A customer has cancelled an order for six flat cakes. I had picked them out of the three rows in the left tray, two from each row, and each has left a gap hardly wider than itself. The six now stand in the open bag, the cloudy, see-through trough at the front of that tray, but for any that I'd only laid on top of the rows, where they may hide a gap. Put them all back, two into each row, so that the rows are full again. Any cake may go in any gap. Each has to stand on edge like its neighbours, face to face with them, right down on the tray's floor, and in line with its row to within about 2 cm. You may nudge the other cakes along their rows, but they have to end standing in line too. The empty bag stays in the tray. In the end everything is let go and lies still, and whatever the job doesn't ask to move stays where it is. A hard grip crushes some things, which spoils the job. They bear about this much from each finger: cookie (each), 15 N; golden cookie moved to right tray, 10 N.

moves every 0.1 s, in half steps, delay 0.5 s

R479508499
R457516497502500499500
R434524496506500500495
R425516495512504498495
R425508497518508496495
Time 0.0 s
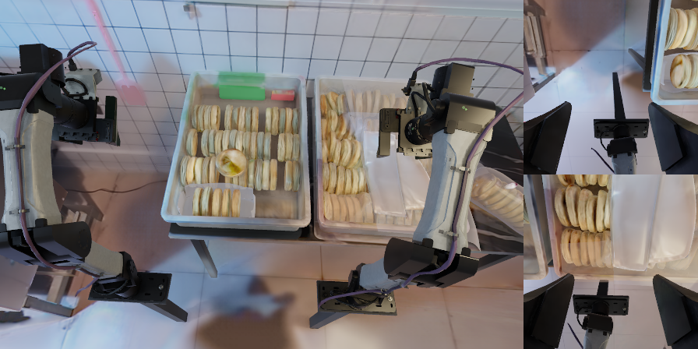C559 R579652361501587549600501496087 L401651369504589546600499495087

R427508503520510496495
R428514507518514498495
R429516508516514499495
R453506511516516499495
R453504509516516499495
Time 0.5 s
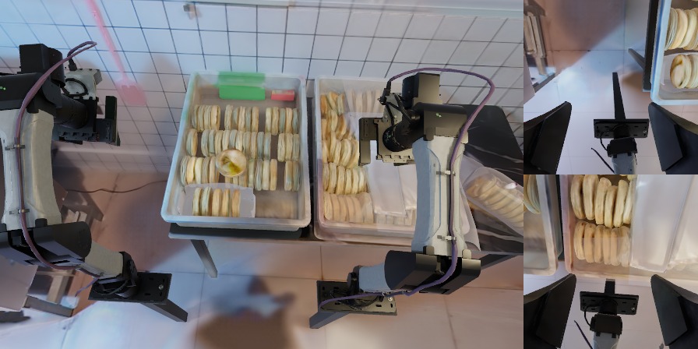C559 R569659359498589545600502501083 L401651369504589546600499495087

R448506509518516498495
R432512503519512500495
R451506505517512501495
R454504509517514501495
R446504509517514501495
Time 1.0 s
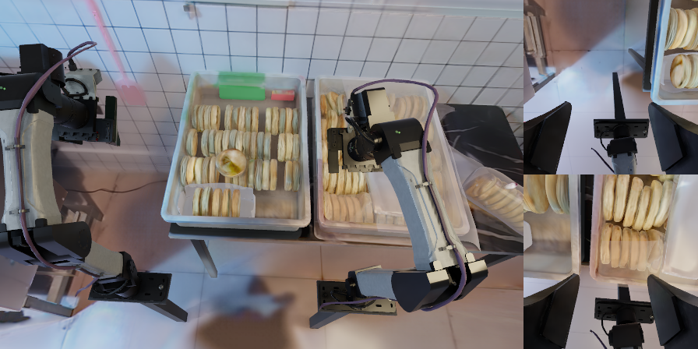C559 R551665358498587548600501502074 L401651369504589546600499495087

R428514507517512501495
R448514509513512500495
R450520514513514500495
R444522514513514500495
R425528510513510500495
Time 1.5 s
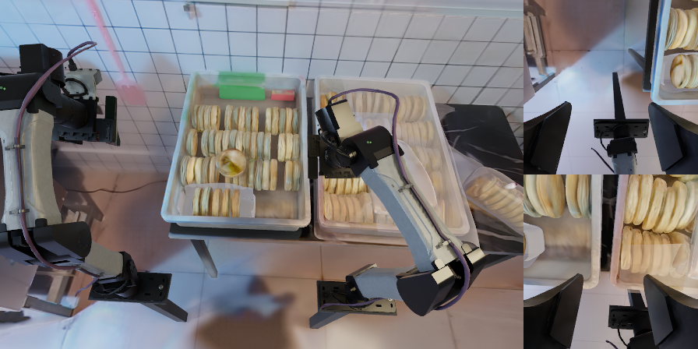C559 R538670357500585552600499501066 L401651369504589546600499495087

R443520512512510498495
R446520514512512498495
R441520513515512499495
R425524510515510499495
R443518512513510500500
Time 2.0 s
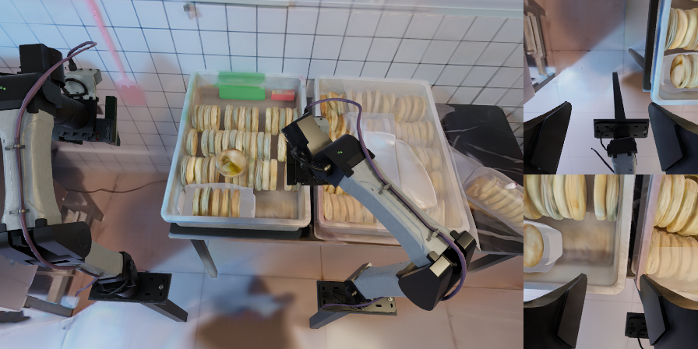C559 R525674356499583556600500501058 L401651369504589546600499495087

R444514514513512502495
R438508516516512503495
R418510514518508503495
R433504515516508503500
R434504517516508503495
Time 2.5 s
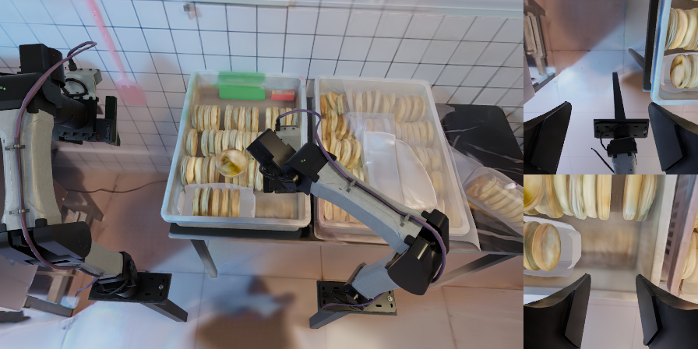C559 R511681355501582557600498502049 L401651369504589546600499495087

R432502518516510505495
R416506515518508505495
R434504511516508503500
R445510512513508502495
R454510515513508502495
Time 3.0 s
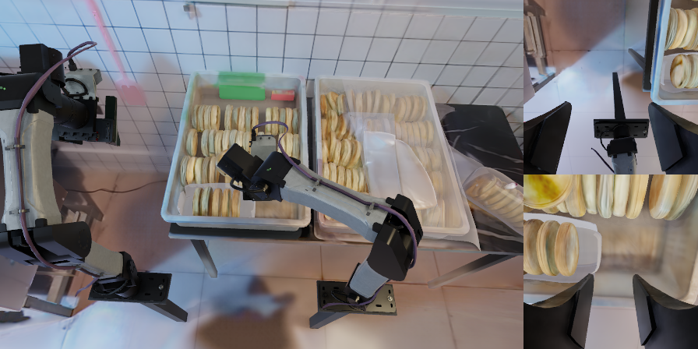C559 R498687354502581559600497501042 L401651369504589546600499495087

R455512517513508502500
R460512513513506502500
R473512513513506502500
R483508514513504502500
R490508514511504503500
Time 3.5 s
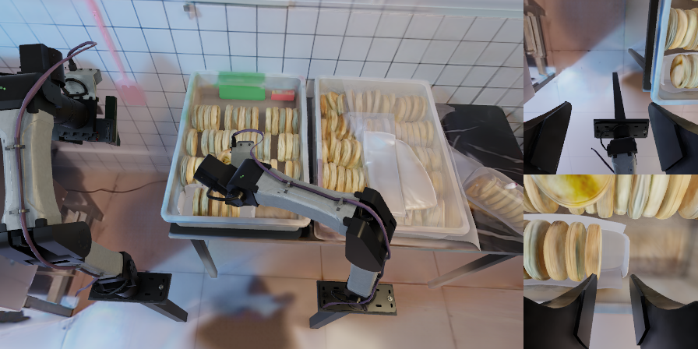C559 R486692354503579562600497500035 L401651369504589546600499495087

R495516512510504499500
R501520508508504498500
R500522506507504496500
R502524506507504496500
R502520506507504496500
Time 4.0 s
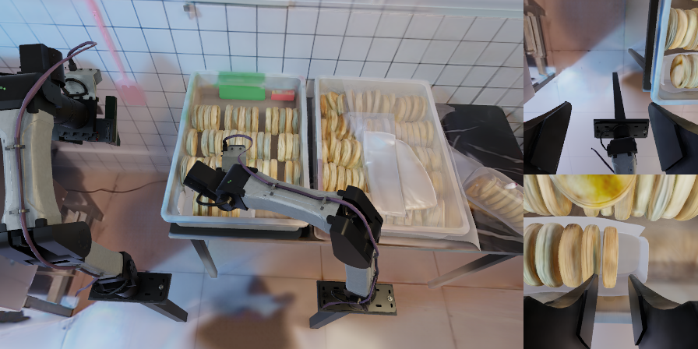C559 R481696355502577563600498499033 L401651369504589546600499495087

R504514505507504496500
R502508506507504496500
R504506505506504494500
R504508505506504494500
R504506505506504494500
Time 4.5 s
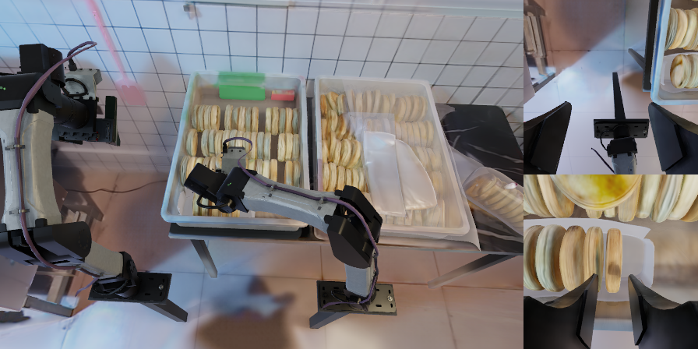C559 R480699355501577564600500498033 L401651369504589546600499495087

R504504505504502494500
R503500503
R503498503
hold
hold
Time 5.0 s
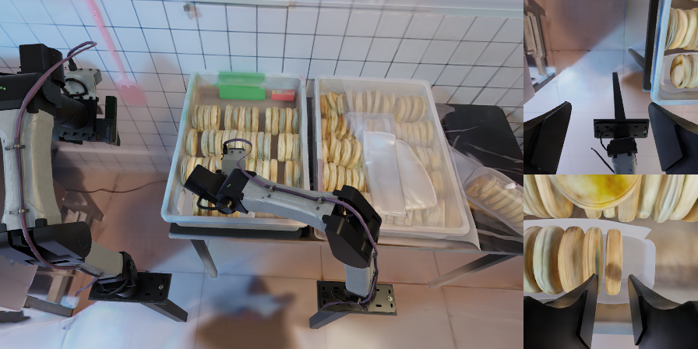C559 R480700355502576565600500498033 L401651369504589546600499495087

hold
hold
R503504497
R507508496
R507514496
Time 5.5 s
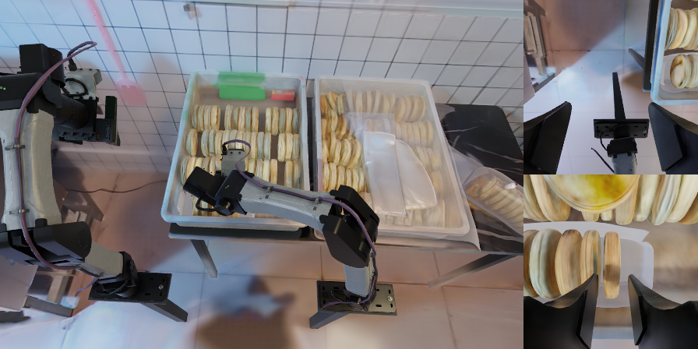C559 R480700356504575566600498497033 L401651369504589546600499495087

R507522496
R502526499
R498528501
R496526501
R498526501
R498522501
R501520502
R501514502501502504495
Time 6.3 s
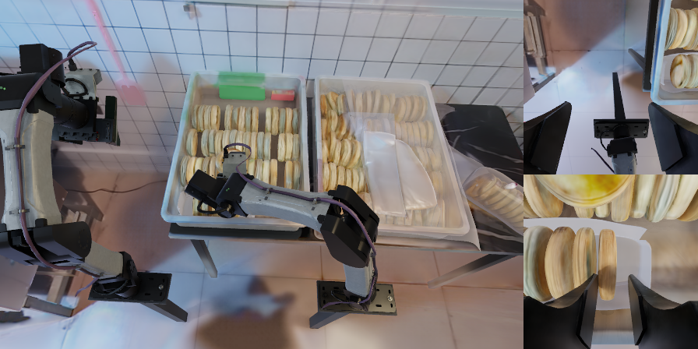C559 R481704355505575566600496497033 L401651369504589546600499495087

R503512501501502502495
R503508501501500502495
R504508501501500502495
R504506501501500502495
R504504501500500500495
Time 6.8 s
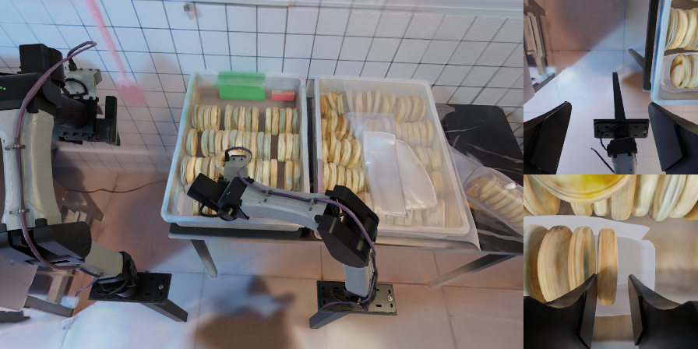C559 R482707355504575566600497497032 L401651369504589546600499495087

R503500501501500502495
R503500501501500502495
R503500501501500502495
R504498501500500500495
R506474500499500498495
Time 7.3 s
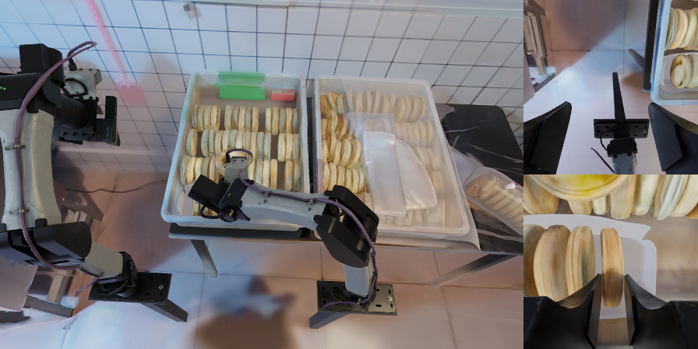C559 R482708355504575566600498496023 L401651369504589546600499495087

R508452498
R506418498
R504388499
R505368503
R515364499
